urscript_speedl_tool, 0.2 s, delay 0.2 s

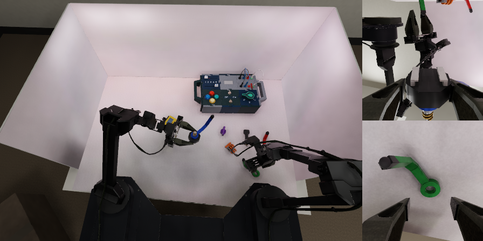R 355 862 146, 9 98 -20, 94 -2 33, 52. L 50 780 276, 95 1 -32, 32 1 95, 51. Camera 922, -1 91 42, 100 1 0

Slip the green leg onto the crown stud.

speedl(in_tool([0.000, 0.000, 0.000, 0.00, 0.00, 0.00]), a=5) # right
rq_move(61) # right
speedl(in_tool([0.000, 0.000, 0.000, 0.00, 0.00, 0.00]), a=5) # left
rq_move(106) # left
